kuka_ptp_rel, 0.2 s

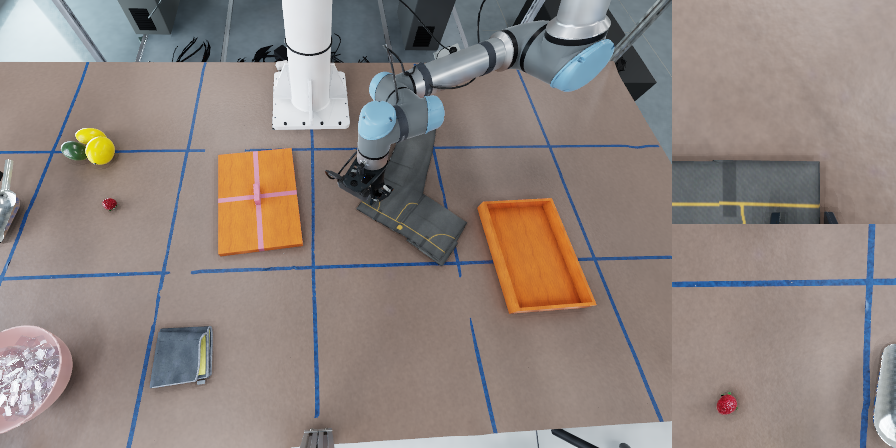R joints 83 -97 105 -92 141 9, 438 -711 219, -5 12 -99, -2 -99 -12, 88. L joints -26 -123 -94 -95 -104 -34, 394 157 19, 5 6 -100, -61 -79 -8, 33. Camera 848 4 825, -42 6 -91, 5 100 4

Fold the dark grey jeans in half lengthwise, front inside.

L: PTP_REL {A1 0.05, A2 -0.01, A3 0.52, A4 -0.53, A5 0.02, A6 -0.03}
L: GRIP(32.2)
